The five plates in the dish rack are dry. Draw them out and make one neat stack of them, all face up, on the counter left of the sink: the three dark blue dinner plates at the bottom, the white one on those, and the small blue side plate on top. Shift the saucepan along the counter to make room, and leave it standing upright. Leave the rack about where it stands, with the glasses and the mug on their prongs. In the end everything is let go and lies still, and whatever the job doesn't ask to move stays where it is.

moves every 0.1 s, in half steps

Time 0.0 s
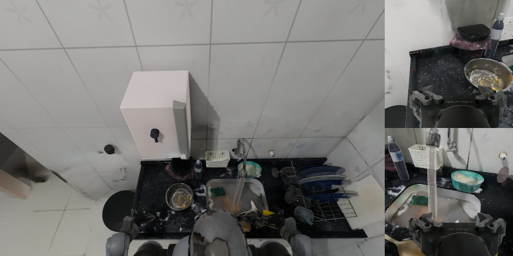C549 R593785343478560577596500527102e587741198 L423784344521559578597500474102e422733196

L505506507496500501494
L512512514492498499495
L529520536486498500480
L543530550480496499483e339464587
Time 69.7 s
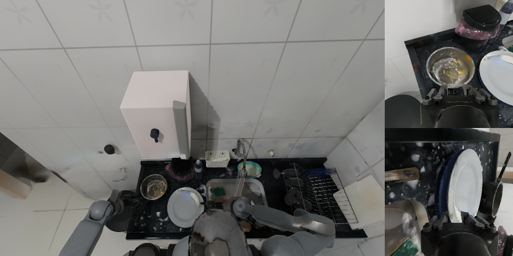C549 R503812353428563529437423511027e634734297 L407783356532579553590492458035e374695231

R546514481
R534512485
R531518488
R519518489
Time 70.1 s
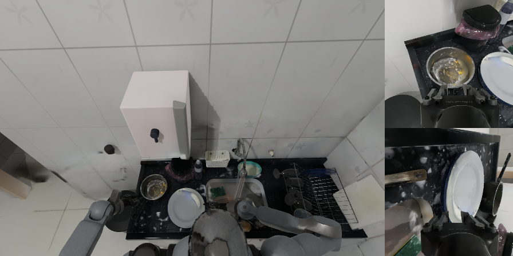C549 R507811352428563529437423510027e637731294 L407783356532579553590492458035e374695231

R515518492
R513518492
R513518492
R513518494
R513518494
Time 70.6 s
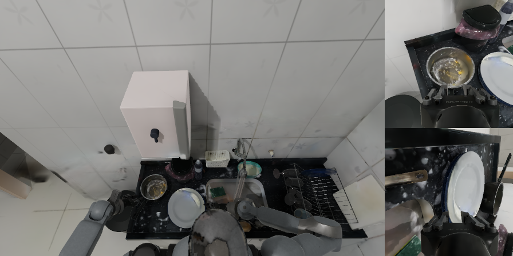C549 R507812351428563528437423511027e637731294 L407783356532579553590492458035e374695231

R511516494
R508510497
R504506499
R502502502
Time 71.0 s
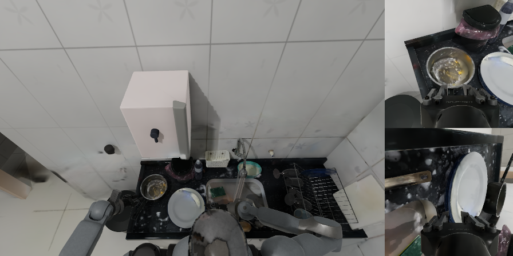C549 R508813351429564528436424511027e638730293 L407783356532579553590492458035e374695231

hold
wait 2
R518490497500504500500
R536480495498506498500
R571454490493512495494
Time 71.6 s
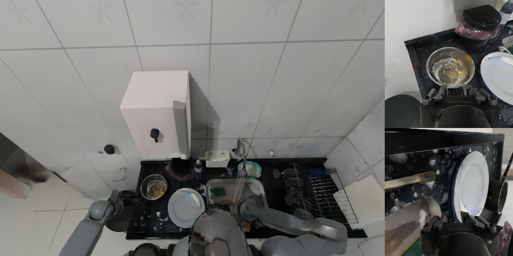C549 R515811350431566529435425516027e641725289 L407783356532579553590492458035e374695231

R597432488491516493494
R614420490493518493491
R616422490493518491493
R622424491492520489491
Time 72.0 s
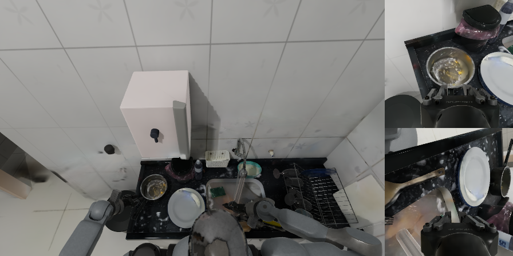C549 R539798347439573532434431531016e649704273 L407783356532579553590492458035e374695231

R622422493494522489494
R622426493494522489493
R622428491494522489500
R624428491496524486500
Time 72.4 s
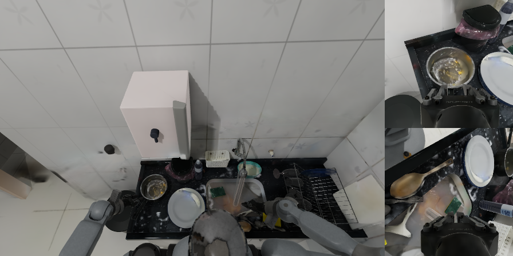C549 R564783344451579537436439546007e648681253 L407783356532579553590492458035e374695231

R626428488496526486500e456372415
R625430482496526486494e443370423
R628438474494524483494
R625440472496526484500
